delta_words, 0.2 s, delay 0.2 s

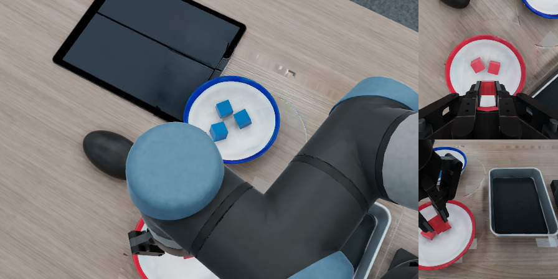R -27 684 137, 1 100 0, 97 0 25, 19. Camera 765, 0 93 38, 100 0 0

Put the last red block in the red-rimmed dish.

R left 6 down 1 near 12 tipaway 0 close 19
